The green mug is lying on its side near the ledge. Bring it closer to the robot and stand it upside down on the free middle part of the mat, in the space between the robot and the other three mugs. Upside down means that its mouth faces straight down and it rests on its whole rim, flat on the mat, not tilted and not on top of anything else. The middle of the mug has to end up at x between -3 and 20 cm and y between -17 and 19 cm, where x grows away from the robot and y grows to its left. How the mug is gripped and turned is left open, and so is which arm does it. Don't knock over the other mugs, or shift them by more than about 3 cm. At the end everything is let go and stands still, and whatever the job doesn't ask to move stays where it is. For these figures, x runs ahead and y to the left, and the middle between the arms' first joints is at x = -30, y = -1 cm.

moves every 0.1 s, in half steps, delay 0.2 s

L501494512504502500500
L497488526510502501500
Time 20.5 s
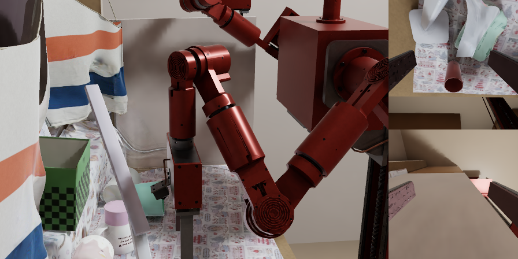C518 R525564677501600499599499510094e499527632 L497619447501600499488501599094e531594427

L494478554518504504500e495482493
L493470578523506507500e493476491
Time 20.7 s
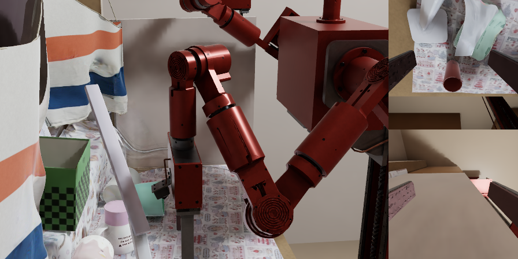C518 R525564677501600499599499510094e499527632 L497618449500600502488498599094e531593428

L488468601528508505500
L482472621528508505500
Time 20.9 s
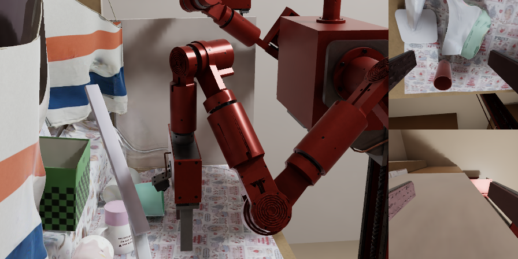C518 R525564677501600499599499510094e499527632 L497615457498599510490490599094e530592428

L473482628522506505500
L469492627518504504500e473488543
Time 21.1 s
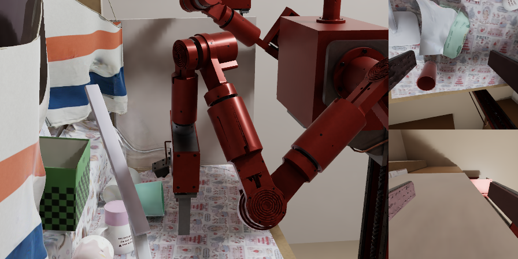C518 R525564677501600499599499510094e499527632 L495612469497598520493479598094e527592433

L463500625512502501500e472486547
L462506620506500501500
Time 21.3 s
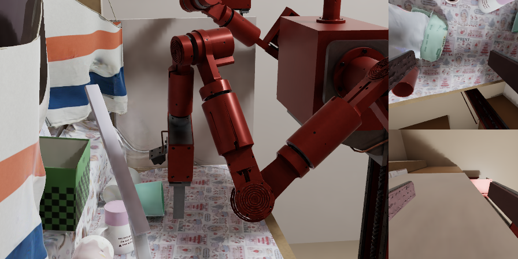C518 R525564677501600499599499510094e499527632 L492611483495596527495472596094e524591438

L458510622
L456514622502498500500
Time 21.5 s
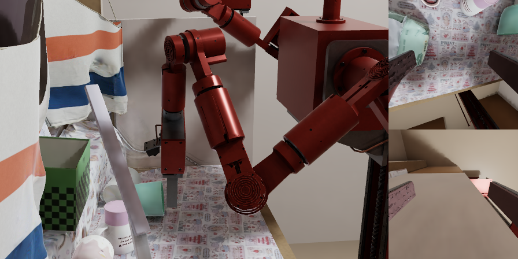C518 R525564677501600499599499510094e499527632 L488612496495595529495470595094e521590445

L454514621
L454512621504500500500
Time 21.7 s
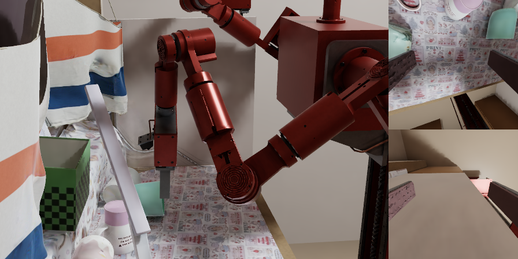C518 R525564677501600499599499510094e499527632 L483614508495595530494470595094e519589453

L454512621
L456514622504500502500
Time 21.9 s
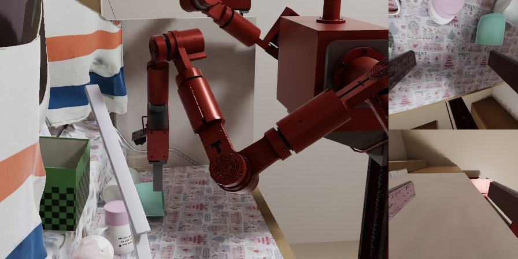C518 R525564677501600499599499510094e499527632 L478615521495595531493469595094e517587462

L459520612
L462526604504500500500
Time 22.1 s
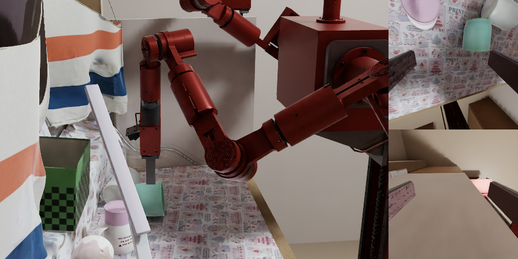C518 R525564677501600499599499510094e499527632 L473617534495594532493467594094e515584471

L473532579e497470542
L481538558e497478524
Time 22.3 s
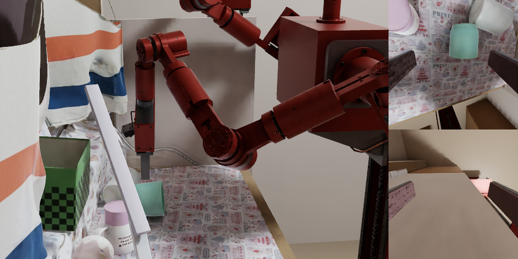C518 R525564677501600499599499510094e499527632 L470620545495594534493466594094e515581478

L486530531
L492522515
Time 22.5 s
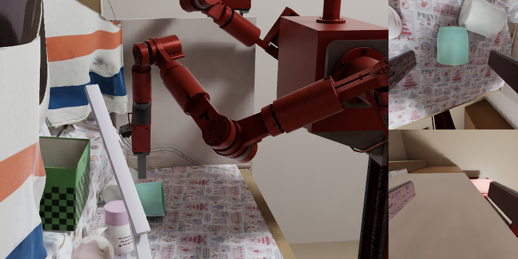C518 R525564677501600499599499510094e499527632 L468624551495594534493466594094e515579482

L497512506
L498504502
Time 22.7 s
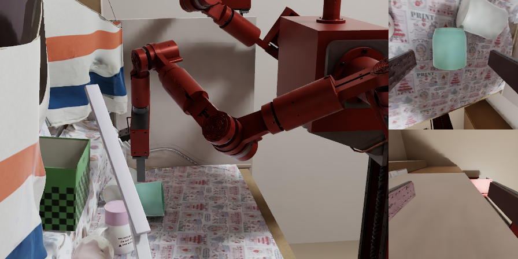C518 R525564677501600499599499510094e499527632 L467626553494594534494466594094e515578483

hold
hold
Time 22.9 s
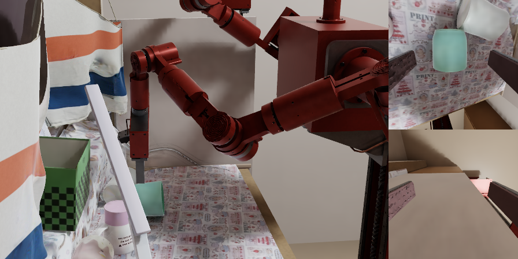C518 R525564677501600499599499510094e499527632 L467627553495594534494466594094e515578483

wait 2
L496506500
L496512500
L494526501500498502500
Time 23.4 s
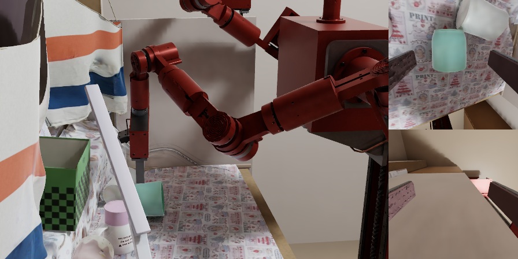C518 R525564677501600499599499510094e499527632 L466627553494594534494466594094e515578483

L490538503
L491550511e502510498
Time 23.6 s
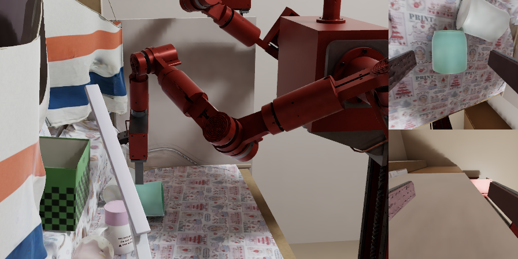C518 R525564677501600499599499510094e499527632 L466629554494594534494466594094e515579483

L494558517e504510504
L496560520
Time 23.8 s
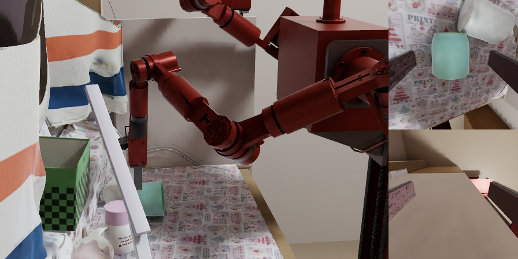C518 R525564677501600499599499510094e499527632 L464634555493594534493466594094e516581483

L496560520
L498554520
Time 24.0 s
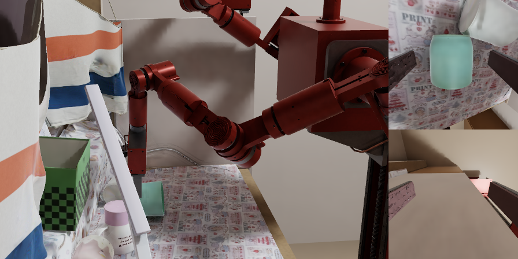C518 R525564677501600499599499510094e499527632 L464641557493594534493466594094e517582485

L498546518
L498536514
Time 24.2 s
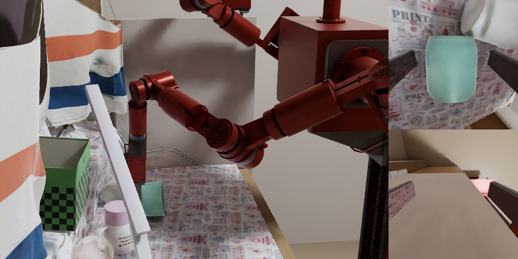C518 R525564677501600499599499510094e499527632 L464647559493594534493466594094e517583487

L499530512
L499520508
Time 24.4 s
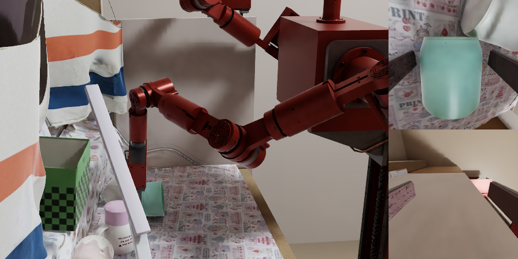C518 R525564677501600499599499510094e499527632 L464651560493594534493466594094e518583488

L498512504
L498506502
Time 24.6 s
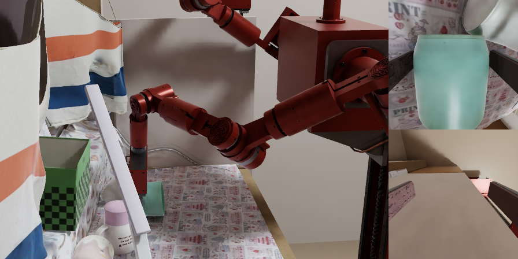C518 R525564677501600499599499510094e499527632 L464653561494594534493466594094e518583489

hold
hold
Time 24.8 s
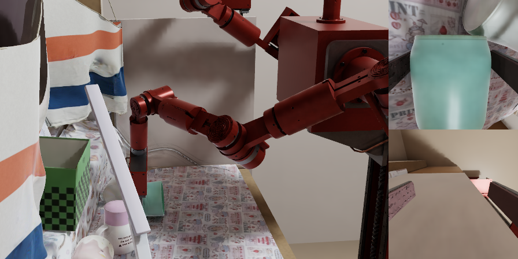C518 R525564677501600499599499510094e499527632 L464654561494594534493466594094e518582489

hold
hold
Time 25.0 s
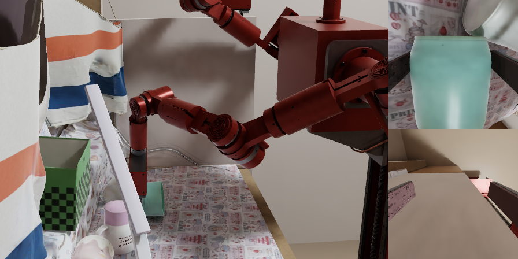C518 R525564677501600499599499510094e499527632 L464654561494594534493466594094e517582489

L500500500502500500495
L500500500502500500495
L500502498500500500490
L500500500500500500490
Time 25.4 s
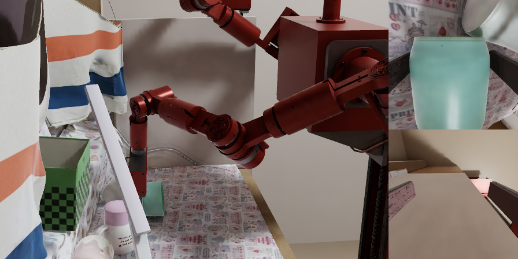C518 R525564677501600499599499510094e499527632 L463654562493594534494465594091e517582489

L500500500500500498490
L500500500500500500495
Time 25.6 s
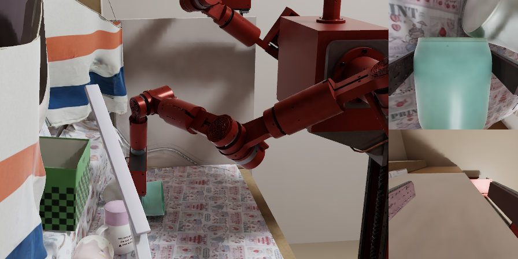C518 R525564677501600499599499510094e499527632 L463654562493594534494465594086e517581489

L500500500500500500495
L500500500500500500495
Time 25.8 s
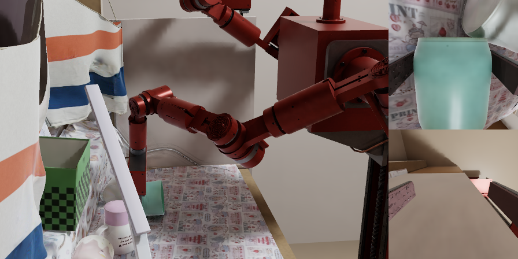C518 R525564677501600499599499510094e499527632 L463654562493594535493465593086e517581489

L500500500500500500505
L500494500500500502500
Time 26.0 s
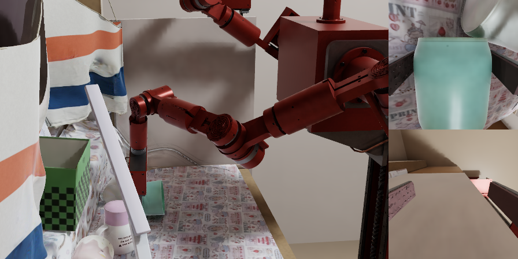C518 R525564677501600499599499510094e499527632 L463654562493594535494465593086e517581489

L500488500
L500476500501502512500
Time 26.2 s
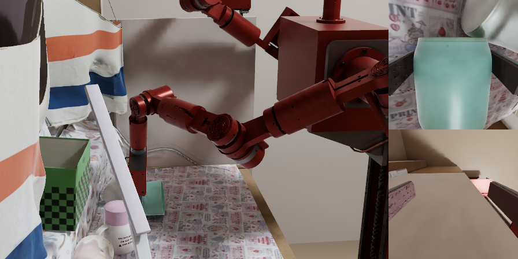C518 R525564677501600499599499510094e499527632 L463653562493594534493465594086e517581488

L498466502500504518500e509540477
L500466500499510530500e517558476
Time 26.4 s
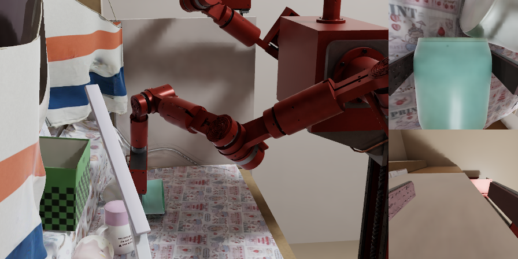C518 R525564677501600499599499510094e499527632 L463651562490593535495465593086e517583486

L502466504497512540500
L504476502497512542500
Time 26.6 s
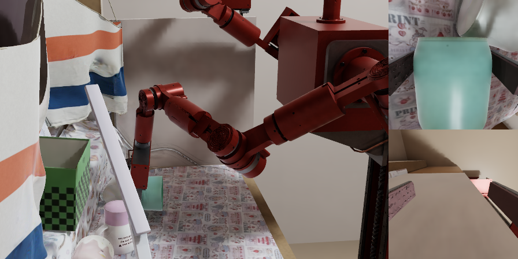C518 R525564677501600499599499510094e499527632 L463646562481592535502465594086e518588483

L504484500497512542500
L508490503499512540500e540576486
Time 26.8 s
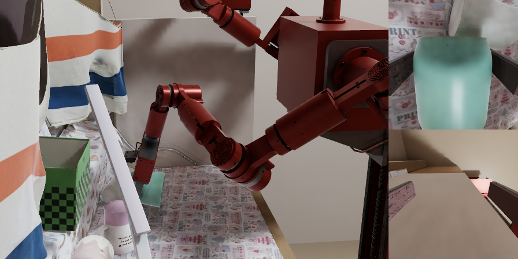C518 R525564677501600499599499510094e499527632 L463644562468588535511467594086e520593479

L510492503500510538500e558592501
L514494500500508538500
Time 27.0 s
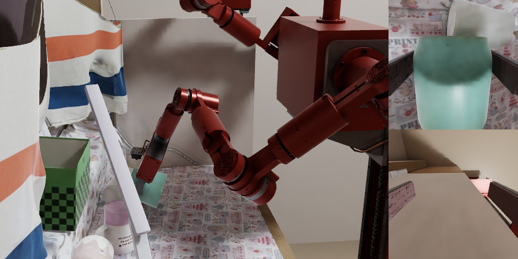C518 R525564677501600499599499510094e499527632 L464642563456582536521470593086e524600477

L516494500500510538500
L520496498502508538500e600598509
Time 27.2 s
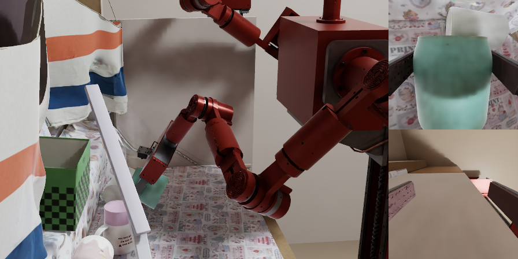C518 R525564677501600499599499510094e499527632 L465641563446575538528474592086e530610477

L525496497502508538500e614596509
L529496495503508541500
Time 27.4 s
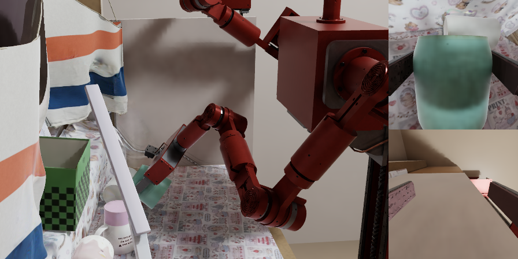C518 R525564677501600499599499510094e499527632 L466640562437567540535479591086e540619477

L533494496505508545500
L533502492503508545500e624560474
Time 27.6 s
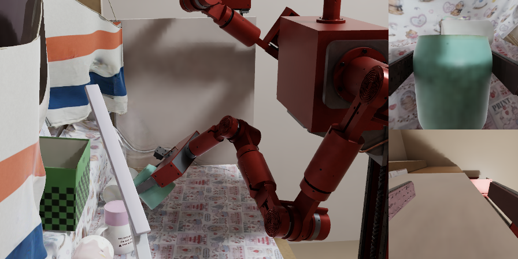C518 R525564677501600499599499510094e499527632 L469639562428555542540483590086e552628477

L535506492503508543500
L527510493502508534500
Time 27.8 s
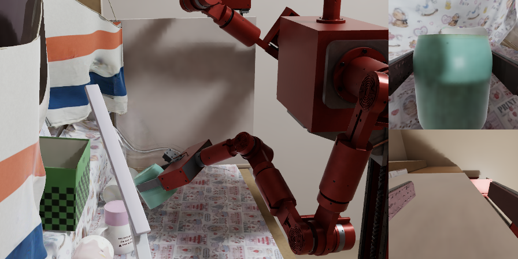C518 R525564677501600499599499510094e499527632 L472638562421542546546489588086e563634473

L519512496501506526500e583520494
L508510497500504516500e573514516
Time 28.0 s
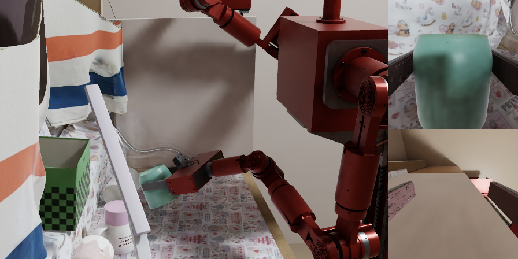C518 R525564677501600499599499510094e499527632 L475639561418531548549495587086e573638471

L506512501501502508500
L502506502
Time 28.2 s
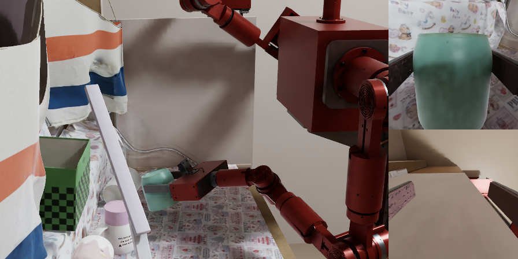C518 R525564677501600499599499510094e499527632 L476640560417525549551498586086e580639471

hold
hold
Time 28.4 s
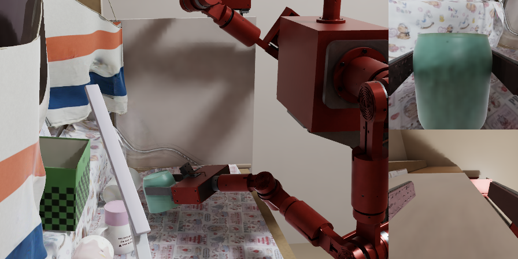C518 R525564677501600499599499510094e499527632 L476641560416523549551499586086e582639471

hold
L500502500
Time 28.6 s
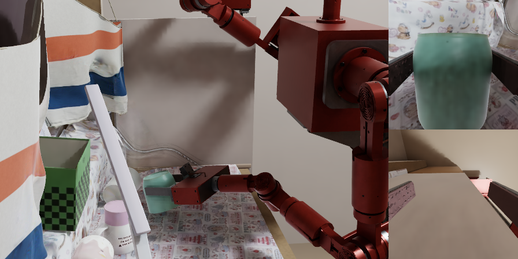C518 R525564677501600499599499510094e499527632 L476641560416523550551499586086e583639472

L502506500
L502514498
L502522498e530502518
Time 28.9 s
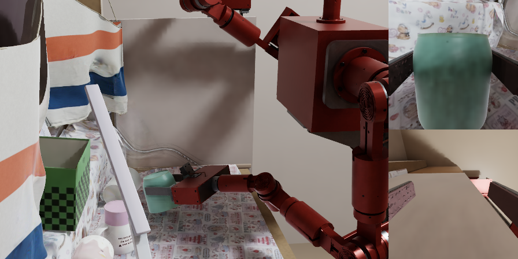C518 R525564677501600499599499510094e499527632 L476641560416523550551499586086e583640472

L504524498e538502522
L506526499
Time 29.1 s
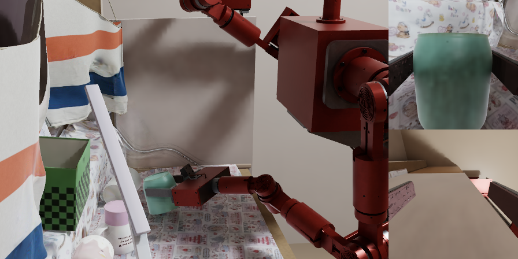C518 R525564677501600499599499510094e499527632 L476643560416523550551499586086e586640473

L513522493
L519516488
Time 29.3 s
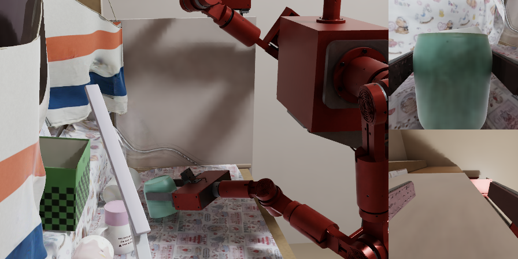C518 R525564677501600499599499510094e499527632 L477645560416522550551499586086e589640474

L519516488
L519516490
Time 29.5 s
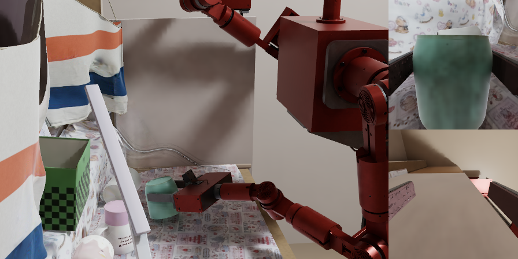C518 R525564677501600499599499510094e499527632 L479646559416522550551499586087e591640474

L513512491
L509510495
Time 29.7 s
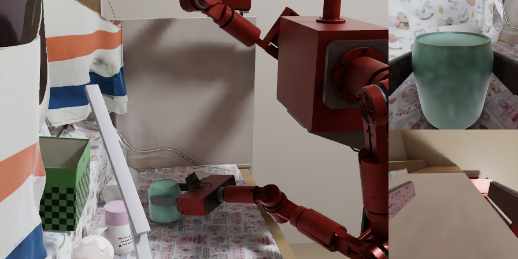C518 R525564677501600499599499510094e499527632 L480647558416522550551499586087e593640473

L504506498e513500508
Le509500507
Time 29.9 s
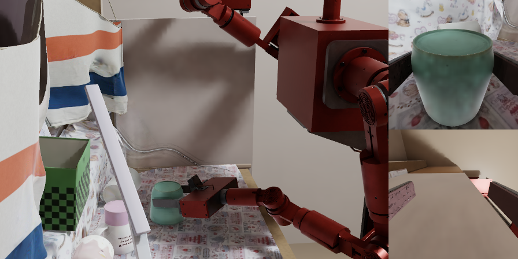C518 R525564677501600499599499510094e499527632 L481648558416522550551499586087e595640473

hold
hold
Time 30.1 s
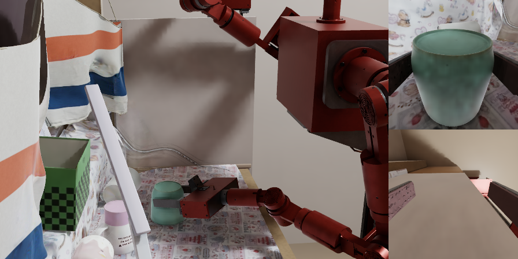C518 R525564677501600499599499510094e499527632 L481648558416522550551499586087e596640474

hold
hold
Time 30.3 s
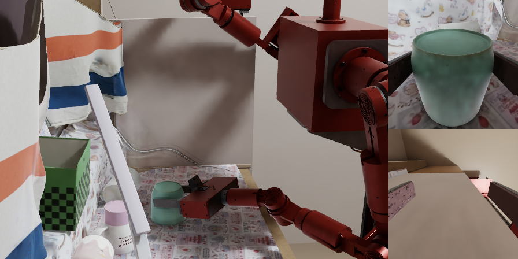C518 R525564677501600499599499510094e499527632 L481648558416522550551499586087e596640474

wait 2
L500502498498500498514
L500504498498500498508
hold
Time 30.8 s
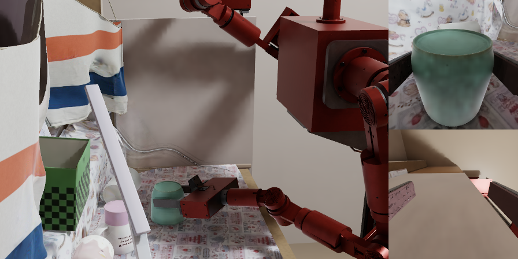C518 R525564677501600499599499510094e499527632 L482649557416523550551499586090e596640474

hold
hold
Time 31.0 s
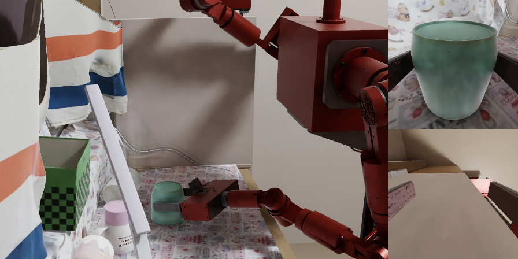C518 R525564677501600499599499510094e499527632 L482649557416524550551499586094e596640473

hold
L504492496
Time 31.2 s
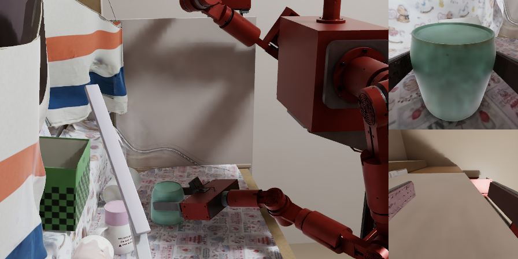C518 R525564677501600499599499510094e499527632 L482649557416524550551499586094e596640473

L511486493
L524472487
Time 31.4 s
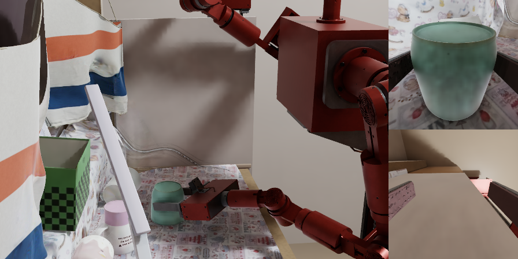C518 R525564677501600499599499510094e499527632 L482649556416524549550499586094e596640473

L532460482
L539456480e532500486
